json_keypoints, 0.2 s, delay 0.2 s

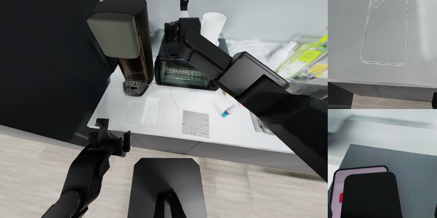R 754 -39 266, 87 6 -49, 6 -100 -1, 89. L 344 218 89, 75 -1 -66, -4 -100 -3, 92. Base. Camera 217 26 510, 50 0 -87, 0 -100 0
{"right": {"points": [649.6, -45.4, 324.9, 751.0, 15.7, 267.0, 757.5, -92.8, 265.9]}, "left": {"points": [254.6, 219.3, 168.9, 342.0, 162.4, 87.5, 346.7, 273.7, 91.1]}, "base": [0.0, 0.0, 0.000]}

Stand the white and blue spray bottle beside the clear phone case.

{"right": {"points": [539.6, -71.1, 311.7, 648.0, -15.1, 261.4, 649.3, -124.8, 261.9]}, "left": {"points": [223.7, 215.8, 175.3, 320.4, 160.1, 103.9, 321.8, 272.2, 106.5]}, "base": [0.0, 0.0, 0.001]}
